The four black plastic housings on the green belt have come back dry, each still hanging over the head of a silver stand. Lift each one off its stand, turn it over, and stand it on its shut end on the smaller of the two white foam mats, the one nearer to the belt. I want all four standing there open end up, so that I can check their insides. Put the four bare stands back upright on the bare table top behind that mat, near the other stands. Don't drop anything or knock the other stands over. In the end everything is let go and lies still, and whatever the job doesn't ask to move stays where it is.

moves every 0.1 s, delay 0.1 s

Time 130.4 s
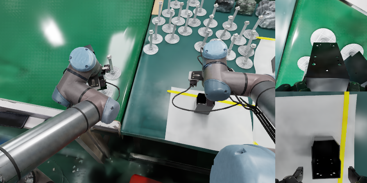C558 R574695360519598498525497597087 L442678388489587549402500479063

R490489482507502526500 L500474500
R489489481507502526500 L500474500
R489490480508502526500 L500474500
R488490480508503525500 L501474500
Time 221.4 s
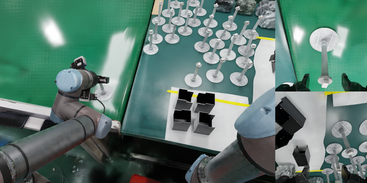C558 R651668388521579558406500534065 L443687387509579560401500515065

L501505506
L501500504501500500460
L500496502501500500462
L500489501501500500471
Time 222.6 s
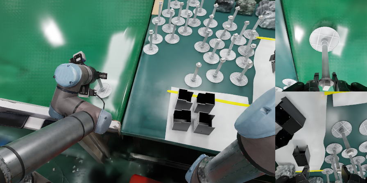C558 R651668388521579558406500534065 L444681389509579560401500514028

L501496500
L501497500
L501498500
L501498501
hold
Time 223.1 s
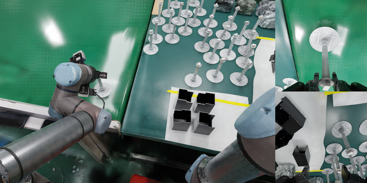C558 R651668388521579558406500534065 L444681389509579561401500514028

hold
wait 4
L502500502
L510498510500502500490
L522494522500503500490
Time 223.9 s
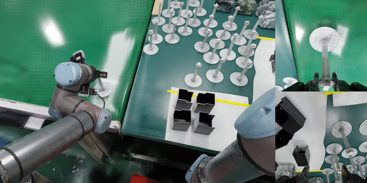C558 R651668388521579558406500534065 L444680390509579561401500514028

L538491536500506500490
L556488550500508500490
L573486563500510500490
L589486573500511500490
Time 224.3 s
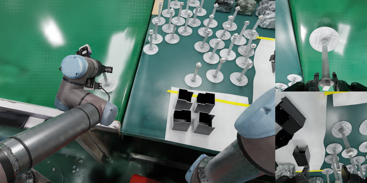C558 R651668388521579558406500534065 L450678395510579561401500517028

L604487580499512500490
L584491563499510500490
L594494565499511500490
L604498566500512500490
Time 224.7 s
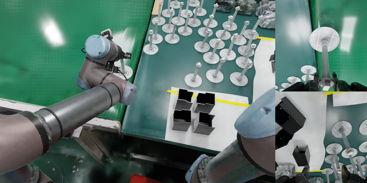C558 R651668388521579558406500534065 L474674414517579559404500527028

L621501570500514500490
L599503555500511500490
L607507553500512500490
L613512550500513500490
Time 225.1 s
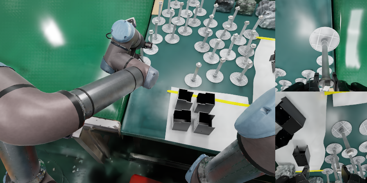C558 R651668388521579558406500534065 L500673428522579557407500536028

L625517549500514500490
L601515537500511500490
L604519533500512501490
L604522527499512501490
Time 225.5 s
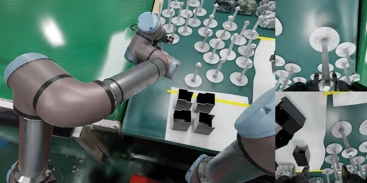C558 R651668388521579558406500534065 L527676439528579555411500546028

L607526524499512501490
L607528519499512500490
L599529514500511500490
L586527509500510500490
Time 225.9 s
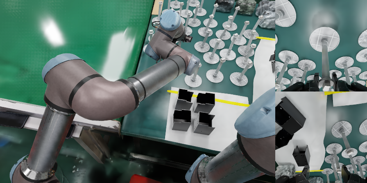C558 R651668388521579558406500534065 L552681444533579552416500554028

L570524505500508500490
L551519502500506500490
L533514500500504500490
L519509499
